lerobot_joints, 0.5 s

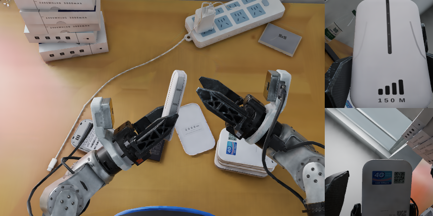R joints -24 -26 5 4 83 34 37, 329 -43 207, 48 82 30, 63 -9 -77, 79. L joints -12 15 -3 -8 -69 35 -35, 296 5 176, 52 -78 35, -63 -8 77, 64. Camera 42 8 739, 42 2 -91, 4 -100 0
{"right_j1.pos": -24.4, "right_j2.pos": -26.5, "right_j3.pos": 5.4, "right_j4.pos": 4.3, "right_j5.pos": 83.5, "right_j6.pos": 34.4, "right_j7.pos": 37.0, "right_grip.pos": 97, "left_j1.pos": -11.7, "left_j2.pos": 14.5, "left_j3.pos": -2.6, "left_j4.pos": -8.0, "left_j5.pos": -68.9, "left_j6.pos": 34.7, "left_j7.pos": -35.4, "left_grip.pos": 78}

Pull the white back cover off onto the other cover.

{"right_j1.pos": -33.2, "right_j2.pos": -41.1, "right_j3.pos": 8.0, "right_j4.pos": 8.6, "right_j5.pos": 74.2, "right_j6.pos": 39.2, "right_j7.pos": 51.1, "right_grip.pos": 98, "left_j1.pos": -20.1, "left_j2.pos": 28.4, "left_j3.pos": -5.5, "left_j4.pos": -7.7, "left_j5.pos": -61.4, "left_j6.pos": 39.9, "left_j7.pos": -42.9, "left_grip.pos": 59}
